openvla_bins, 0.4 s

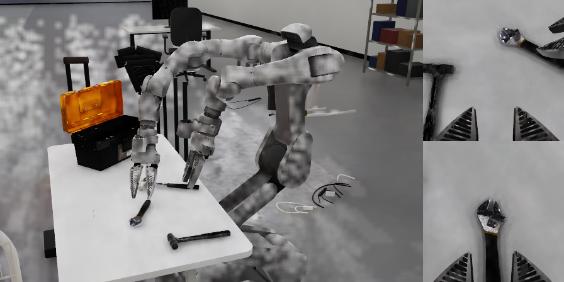R -250 194 1661, -7 99 -9, -98 -6 18, 47. L -78 137 1582, -32 92 21, -36 -32 88, 44. Base. Camera 824, 0 -94 -34

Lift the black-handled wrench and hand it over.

128 135 126 127 125 127 101 128 128 128 128 128 128 96 128 128 128
